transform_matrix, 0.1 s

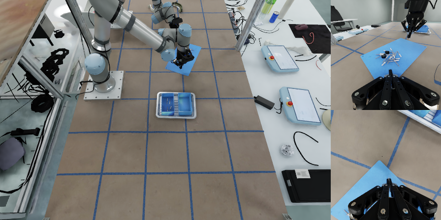R 537 -237 43, -1 0 -100, -92 -38 1, 5. L 554 42 16, 36 -75 -56, -90 -43 0, 0. Camera 419 -1112 993, 0 48 -88, 100 -1 0
right matrix: 0.383 -0.924 -0.008 0.537 -0.924 -0.383 -0.002 -0.237 -0.001 0.008 -1.000 0.043; gripper: 0.005
left matrix: 0.238 -0.904 0.355 0.554 -0.503 -0.428 -0.751 0.042 0.831 0.000 -0.557 0.016; gripper: 0.000

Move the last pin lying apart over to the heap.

right matrix: 0.389 -0.921 -0.006 0.538 -0.921 -0.389 -0.003 -0.235 0.000 0.006 -1.000 0.044; gripper: 0.000
